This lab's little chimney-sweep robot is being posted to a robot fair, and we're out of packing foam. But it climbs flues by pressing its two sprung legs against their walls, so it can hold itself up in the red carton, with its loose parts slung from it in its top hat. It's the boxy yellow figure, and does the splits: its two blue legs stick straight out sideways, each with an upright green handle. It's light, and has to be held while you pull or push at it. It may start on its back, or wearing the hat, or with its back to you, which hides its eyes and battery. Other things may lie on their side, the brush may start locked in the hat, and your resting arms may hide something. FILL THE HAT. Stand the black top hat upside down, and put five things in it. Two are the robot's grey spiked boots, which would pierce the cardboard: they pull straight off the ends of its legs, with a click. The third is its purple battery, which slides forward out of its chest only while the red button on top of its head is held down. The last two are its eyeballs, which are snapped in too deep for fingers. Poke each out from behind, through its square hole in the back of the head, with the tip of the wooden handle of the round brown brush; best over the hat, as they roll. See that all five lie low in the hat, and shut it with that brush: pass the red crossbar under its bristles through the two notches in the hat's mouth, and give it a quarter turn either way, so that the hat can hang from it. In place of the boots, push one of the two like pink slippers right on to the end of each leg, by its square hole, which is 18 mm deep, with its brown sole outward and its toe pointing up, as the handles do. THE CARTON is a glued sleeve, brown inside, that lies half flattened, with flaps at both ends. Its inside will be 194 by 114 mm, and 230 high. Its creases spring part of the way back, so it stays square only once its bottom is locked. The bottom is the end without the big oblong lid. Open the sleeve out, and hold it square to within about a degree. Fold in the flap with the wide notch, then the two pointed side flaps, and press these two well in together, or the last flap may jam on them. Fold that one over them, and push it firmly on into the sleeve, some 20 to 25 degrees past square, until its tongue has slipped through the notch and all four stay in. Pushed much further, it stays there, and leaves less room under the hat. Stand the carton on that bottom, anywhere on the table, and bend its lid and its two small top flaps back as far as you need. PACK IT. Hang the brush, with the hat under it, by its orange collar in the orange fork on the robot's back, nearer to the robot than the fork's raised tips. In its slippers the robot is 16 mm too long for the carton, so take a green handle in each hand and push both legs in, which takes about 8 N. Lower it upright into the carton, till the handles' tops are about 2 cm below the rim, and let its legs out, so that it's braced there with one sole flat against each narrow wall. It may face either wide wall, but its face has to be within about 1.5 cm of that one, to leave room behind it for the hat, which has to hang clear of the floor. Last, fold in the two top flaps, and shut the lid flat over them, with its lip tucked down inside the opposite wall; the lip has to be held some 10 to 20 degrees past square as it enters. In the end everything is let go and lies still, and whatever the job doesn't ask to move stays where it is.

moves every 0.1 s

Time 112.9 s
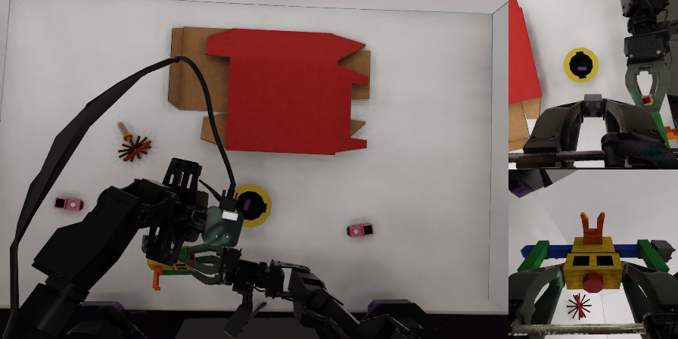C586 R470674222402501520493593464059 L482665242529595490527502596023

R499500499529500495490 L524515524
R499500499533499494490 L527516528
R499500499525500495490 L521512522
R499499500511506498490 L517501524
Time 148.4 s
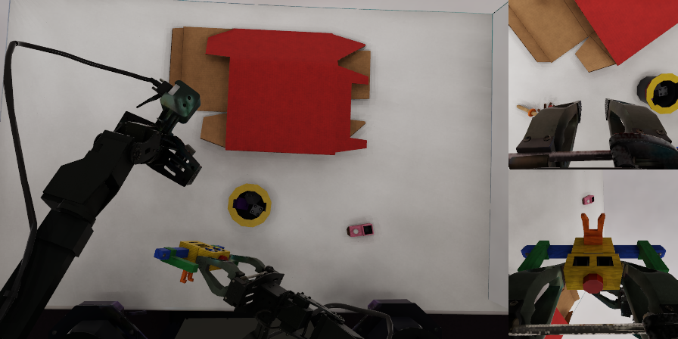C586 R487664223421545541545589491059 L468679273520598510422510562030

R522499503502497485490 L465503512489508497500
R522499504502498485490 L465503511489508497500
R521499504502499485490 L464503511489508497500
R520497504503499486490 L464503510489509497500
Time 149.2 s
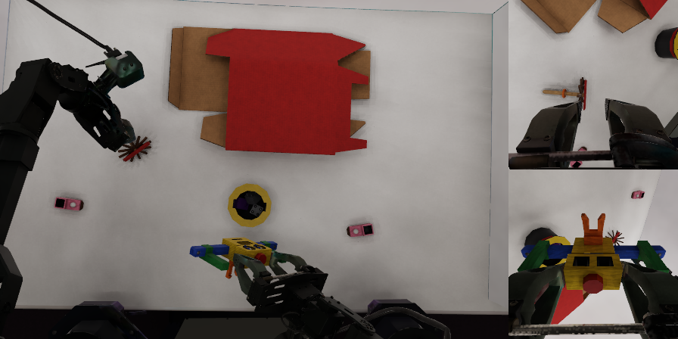C586 R504664224440569541575566497059 L441683280524594477439533573030

R520497506503500484490 L474510505492506498500
R522497506503499481490 L482519502494506498500
R525499506503500479490 L494528496496504499500
R524497506503500480490 L504532493
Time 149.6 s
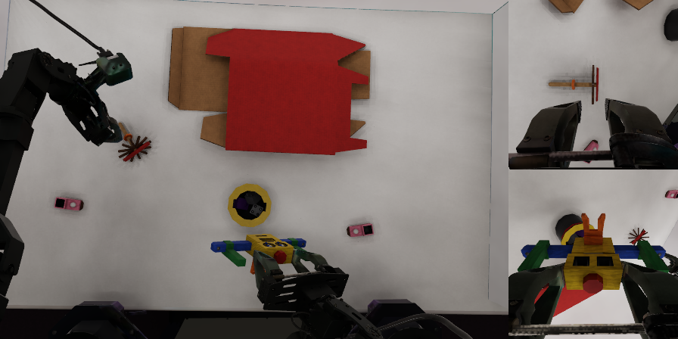C586 R513664225458580543588548498059 L435691280523592469444539573030

R515498505502499486490 L507523493
R513497504501499486490 L506511494
R516498503502499482490 L507501496
R519499503502499479490 L507499496
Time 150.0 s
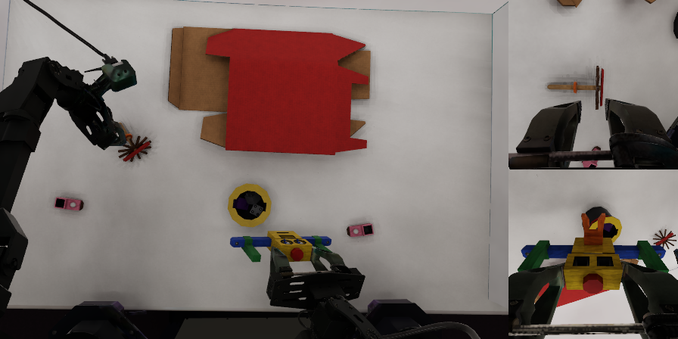C586 R521664226474586544596530498059 L435696280523592470443538573030

R519500503501498478490 L507498497
R519501504501499478490 L506499496
R519501504501499477490 L506499496
R518501504500499477490 L506498496
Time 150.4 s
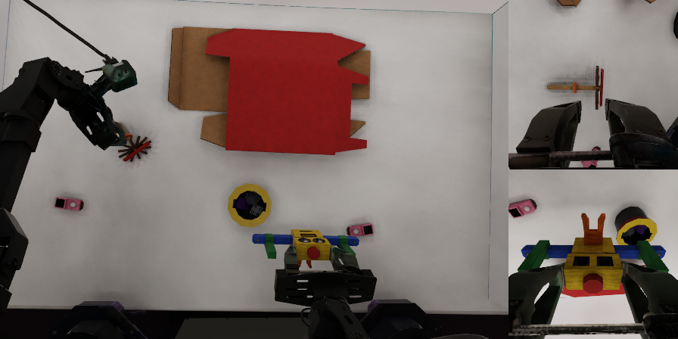C586 R529665227498590544600504497059 L435696279523592469443538573030

R517501504500499477490 L506498497
R517502504500499477490 L507498497
R515501503500498477490 L505498498
R514501503500498477490 L503498498
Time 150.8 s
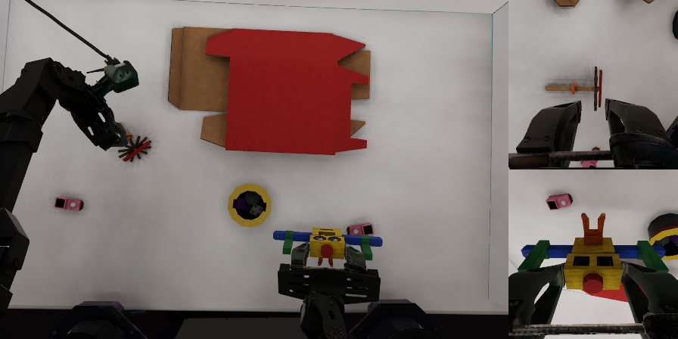C586 R535666227521587543598478496059 L435696279523592469444539573030

R514501503500498476490 L504498498
R513500503500499476490 L503498499
R513500503499499476490 L503498499
R512500503499499476490 L503498498
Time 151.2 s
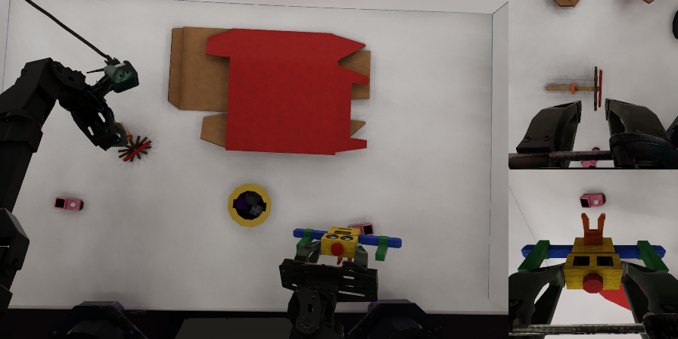C586 R541666228544579542588453495059 L435696279523592469444539573030

R512500503499499476490 L504498498
R511500503499499476490 L503498499
R510500502498499476490 L503498499
R510499503498498476490 L502498499
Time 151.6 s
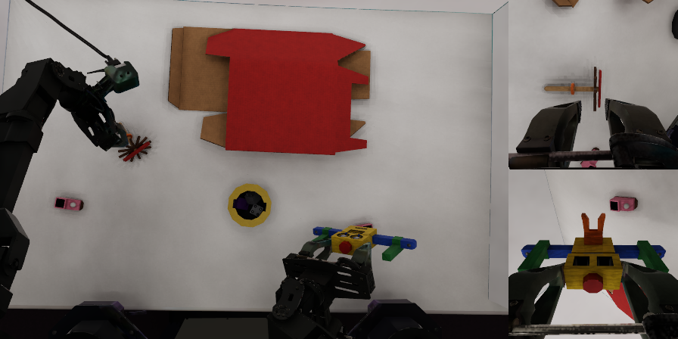C586 R545667228564565541573431495059 L435696279523592469444539573030

R510499502498498476490 L502498499
R509500502498499475490 L502497499
R509499502498499475490 L503498499
R508499502498499476490 L502497499
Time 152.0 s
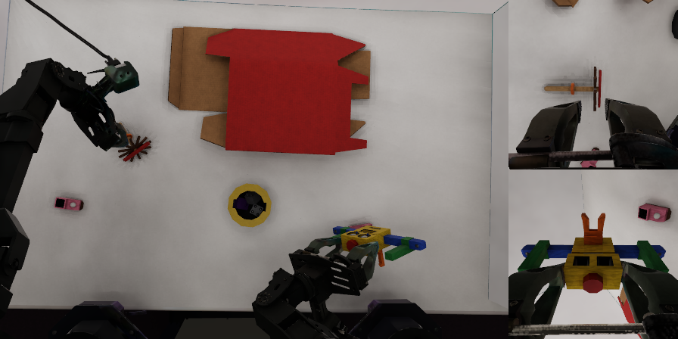C586 R549668229580546539552414496059 L435696279523592469444539573030

R508499502498499476490 L502497499
R508499502497500475490 L502497500
R508498501497500475490 L502498499
R508498502497500475490 L502497499
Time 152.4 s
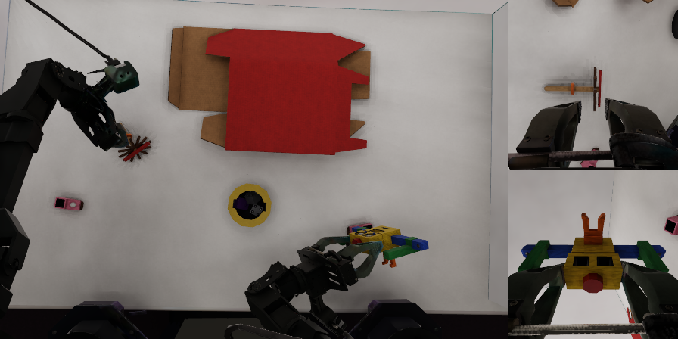C586 R552669229589524538527404498059 L435696279523592469444539573030

R509499502496501474490 L502498499
R507504502497501477490 L503498499
R506509502497501481490 L502497499
R503506501498500488490 L502497499
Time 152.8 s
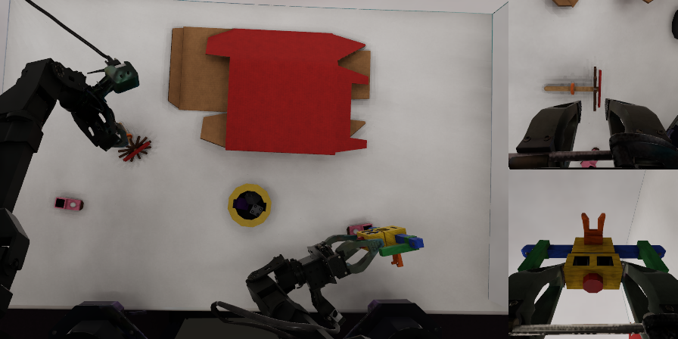C586 R554672229593504537505400501059 L435696279523592469444539573030

R501506501499500493490 L502497500
R499506501499500496490 L502498499
R499507500499500497490 L502498499
R499507500 L502498499
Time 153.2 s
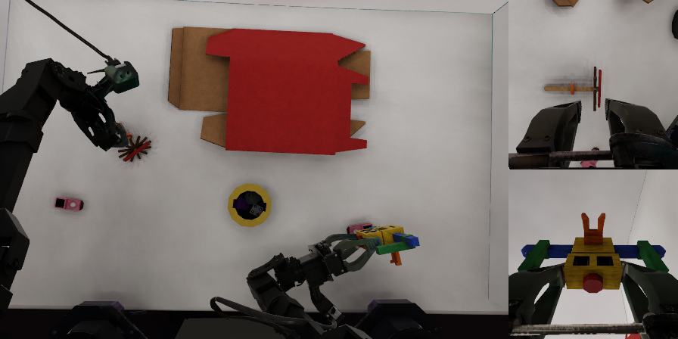C586 R554674229593502537502400501059 L435696279523592469444539573030

R500506500 L502497499
R500506500 L503498499
R500506500499501497490 L502497500
R500504500499501497490 L501497500
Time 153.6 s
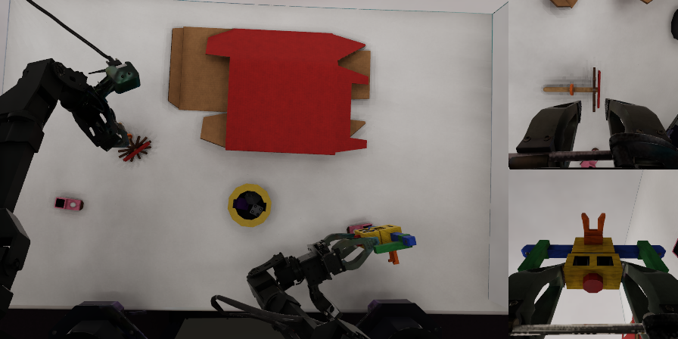C586 R554677229593502537502400500059 L436696279524592469444539573030

R500501500499500497490 L501497500
L501498500
L501497500
R500498500 L501497500
L501497500
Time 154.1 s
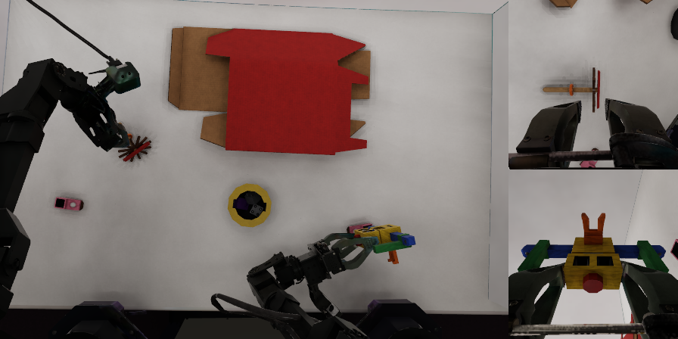C586 R555678229593501537501400500059 L436696279524592468444539573030

R499498500 L501497501
L501498500
L501497501
L501497501
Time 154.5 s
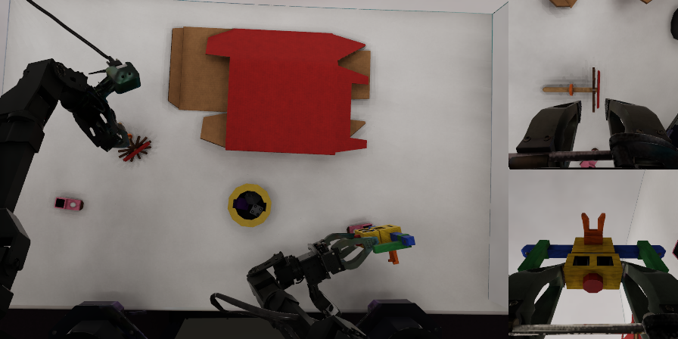C586 R555677229593500537500400501059 L436696279524592468444539573030

L500497501
L501497500
L500497501
L501497501
L501497500
L501497501
L501497501
L501497501
L500497501
L500497501
L500497501
L501497501
L500498501
L500498501
L501497500
L500497501
L501497501
L500497501
R500503499 L502503499
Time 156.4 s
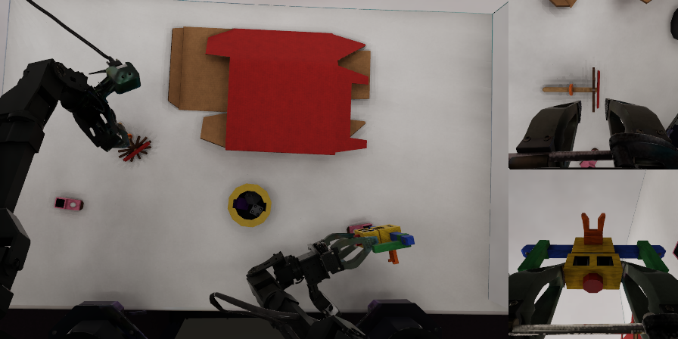C586 R554677229593500537499400501059 L436696278524592468444540573030

R500504500 L503508497
R500505500 L503511497
R500505500 L503509497
R499504500 L502508497
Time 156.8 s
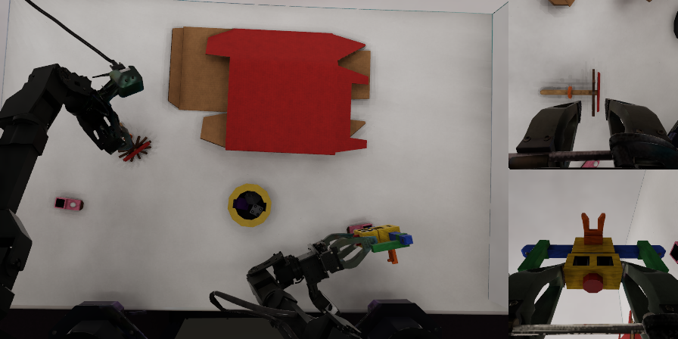C586 R554679229593499537498400502059 L437699278524592469444539574030

R499504500 L503509497
R499504500 L503510497
R500504500 L503510496
R500503500 L502510496
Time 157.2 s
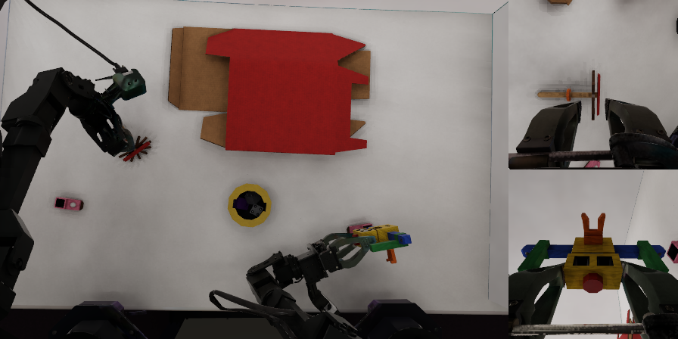C586 R554680229593499537498400502059 L438701277524592470444538574030

R500503500 L502510497
R500502499 L501507498
L501505498
L501504498
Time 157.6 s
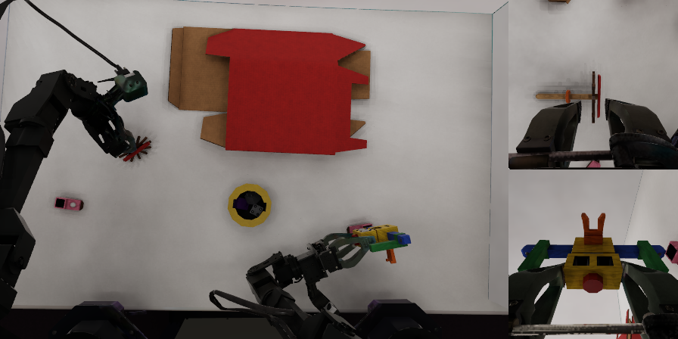C586 R554680229593499537498400502059 L438702277524592470444539574030

L501503498
L501503499
L500503499
L500503499
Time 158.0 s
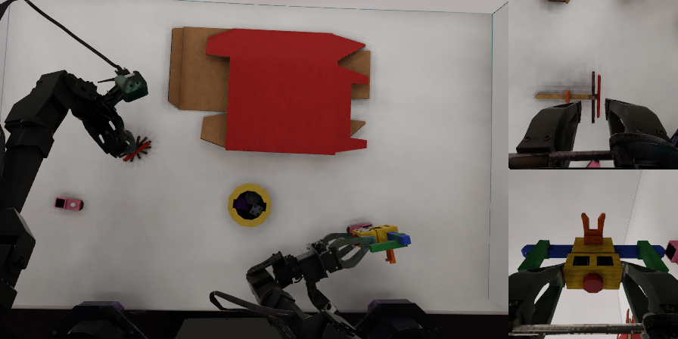C586 R554680229593500537499400501059 L438702277524592470444539574030

L500503499
L500503499
L500503499
L500503499
L500502499
hold
L500502499
L500502499
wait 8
L500501500500500500471
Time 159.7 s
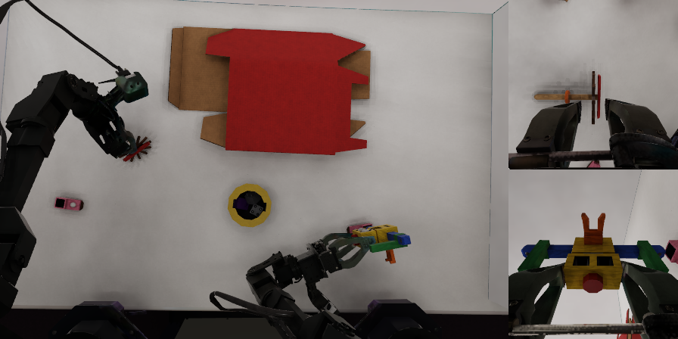C586 R554680229593500537499400501059 L438703276524592469444539573024

L500501500500500500471
L500500500500500500484
hold
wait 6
R499503501
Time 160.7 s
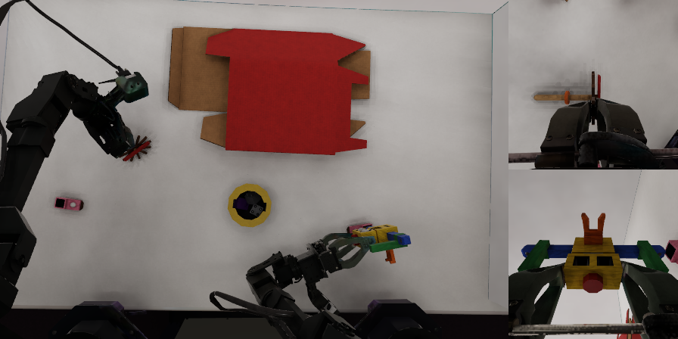C586 R554680229593500537499400501059 L438703276524592469445539573004

R499506501
R499507501
R499508501
R499509501
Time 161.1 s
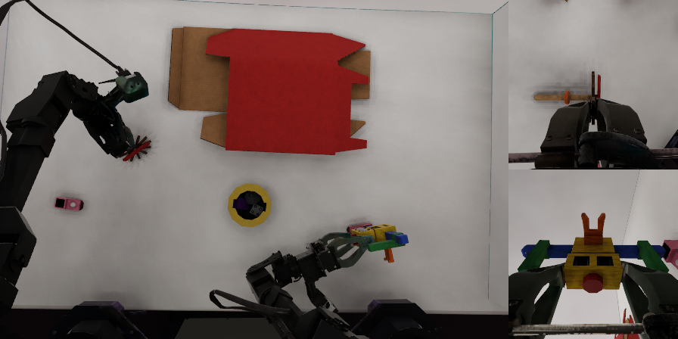C586 R554682229593499537499400501059 L438703276524592469445539573004

R500509501
R499509500
R500509500
R500508500
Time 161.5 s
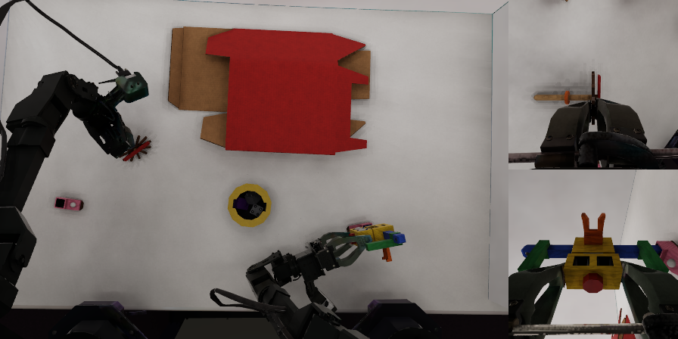C586 R554685229593499537498400501059 L438703276524592469445539573004

R500509501
R500510501
R500509500
R500509500
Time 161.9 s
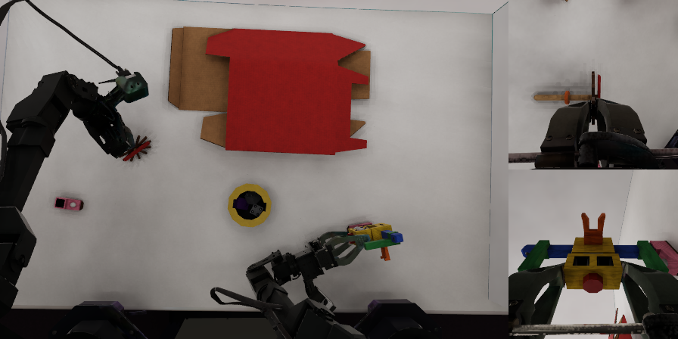C586 R554687229593498537498400501059 L438703276524592469445539573004

R500510501
R500500500500500500490
R500500500
hold
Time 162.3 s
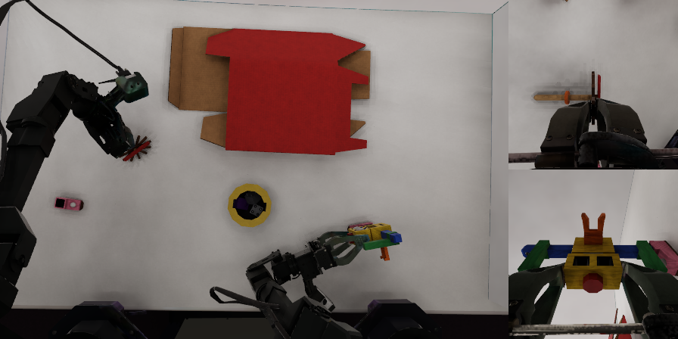C586 R554687229593497537497400500059 L438703276524592469445539573004

hold
R500502500
R500505500
R500508500
R500509501
R500512500
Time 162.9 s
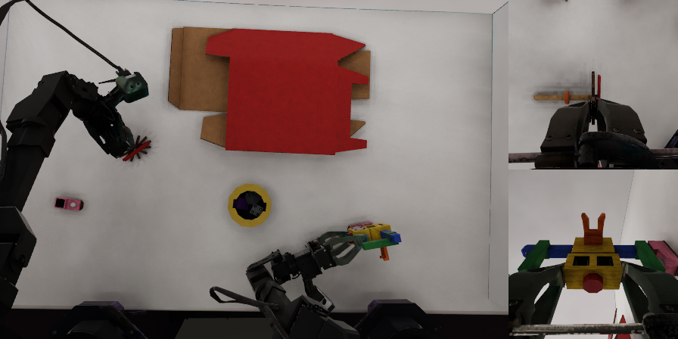C586 R554688229593496537496400500059 L438703276524592469445539573004

R500513500
R500513500
R500513501
R500514500
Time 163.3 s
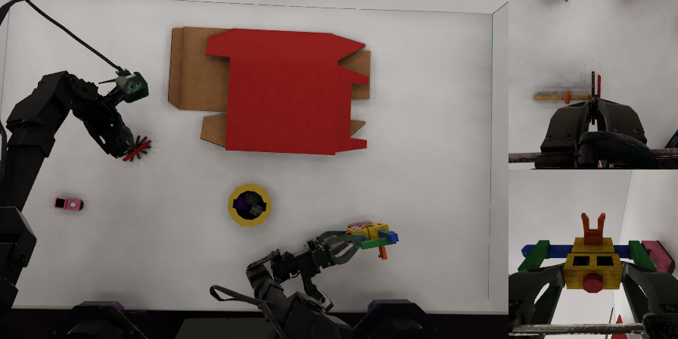C586 R554691229593496538495400500059 L438703276524592469445539573004

R500514500
R501515501
R501515500
R500516501499501503490
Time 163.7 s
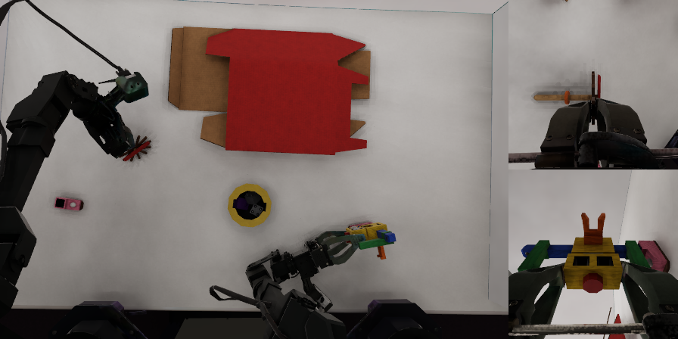C586 R553692229592494538493400500059 L438703276524592469445539573004

R500500500500500500490
R500500500500500500490
hold
R500503500
